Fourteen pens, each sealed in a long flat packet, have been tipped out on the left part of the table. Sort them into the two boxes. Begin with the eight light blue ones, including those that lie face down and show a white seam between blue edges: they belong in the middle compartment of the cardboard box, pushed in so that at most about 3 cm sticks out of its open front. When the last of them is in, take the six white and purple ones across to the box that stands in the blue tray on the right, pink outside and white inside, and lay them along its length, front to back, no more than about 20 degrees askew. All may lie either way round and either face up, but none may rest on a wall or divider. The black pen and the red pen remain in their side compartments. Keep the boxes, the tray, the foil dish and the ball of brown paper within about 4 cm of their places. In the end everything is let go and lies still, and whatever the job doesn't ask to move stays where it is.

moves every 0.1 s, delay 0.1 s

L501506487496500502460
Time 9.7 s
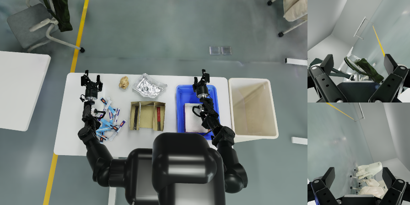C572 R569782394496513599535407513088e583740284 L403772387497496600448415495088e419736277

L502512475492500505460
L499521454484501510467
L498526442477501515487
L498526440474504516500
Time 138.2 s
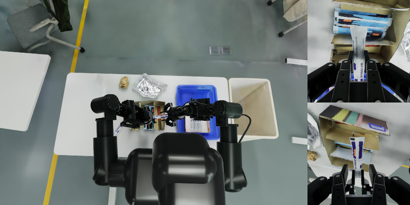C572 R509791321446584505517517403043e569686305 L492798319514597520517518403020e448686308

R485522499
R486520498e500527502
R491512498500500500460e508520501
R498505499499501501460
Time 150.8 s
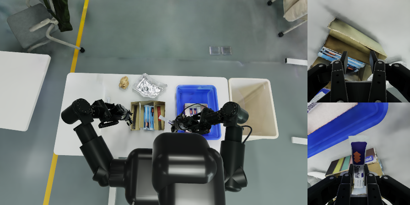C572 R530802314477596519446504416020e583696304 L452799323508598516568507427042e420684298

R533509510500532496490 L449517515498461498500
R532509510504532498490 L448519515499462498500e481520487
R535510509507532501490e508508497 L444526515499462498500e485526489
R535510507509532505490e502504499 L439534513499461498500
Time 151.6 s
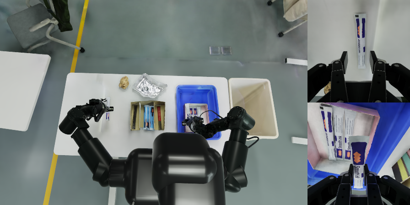C572 R558809325496587550401502489020e593704300 L418817335499599517600501504042e412701293

R521507502503508503490e504502498
R507502501
hold
hold
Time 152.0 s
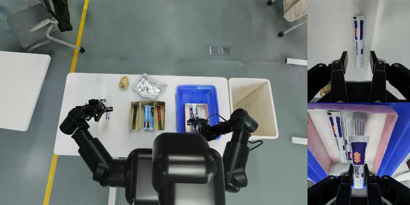C572 R563810326497585552400499495020e596707298 L418817335499599517600500504042e413703293

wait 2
R500515500499500500490 L500511500
R500530500497500500490 L500522501
R499540497497500500490 L500535498
R499540498 L501541498
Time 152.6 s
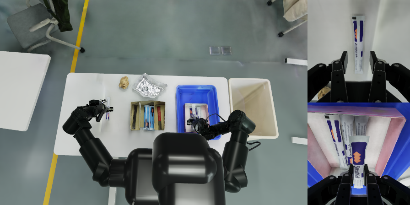C572 R564820327497586551400499496020e594712298 L418824336499598517600500505042e415708294

R498530496 L502533496
R498518496e490513498 L503523496
R498508498499500500514e492504501 L501514498
R498503499500499500513 L501509498
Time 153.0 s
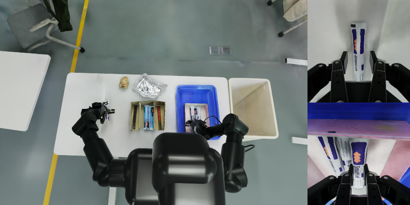C572 R564828326497586550400499496021e591719296 L418834335499599517600500505042e420718294

R498501499500499500510 L501505498500501500460
L500502499500501500460
L499501500500500500471
L499501500500500500481
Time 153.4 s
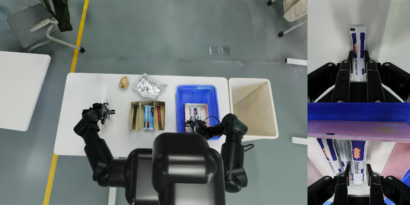C572 R563828326497586550400499496032e590719296 L418835335499599517600500504020e420719293

L500501499500500500481
L500501499500500500481
R500491500 L500490499
R500483500 L500479499
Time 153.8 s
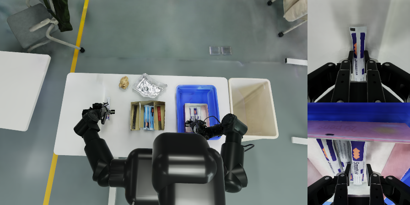C572 R563827325497587550400499495032e591717297 L419834334499599516600500504020e419716293

R501465502 L497455504
R501453502 L495439505
R501455505 L494441507
R501463505 L494451506
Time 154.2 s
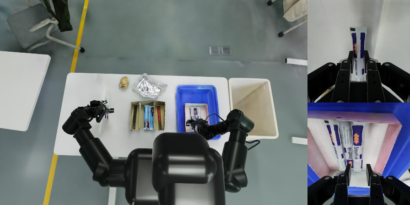C572 R563812325497587550400499495032e593707299 L419815334500599516600500504020e413703293

R502480503e499479504 L496473504
R501493502e496490503 L497490504
R499498501 L498498501
R498499500
